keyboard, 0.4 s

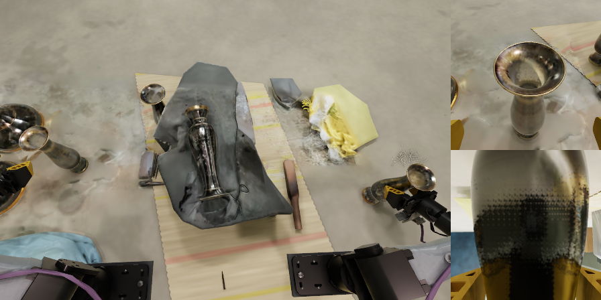R 576 741 193, -33 51 79, -92 -1 -38, 60. L -579 621 227, 24 43 87, 97 -2 -26, 92. Camera 887, 2 92 39, 100 -2 0

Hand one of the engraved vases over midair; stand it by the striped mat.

R> x14 L> r1
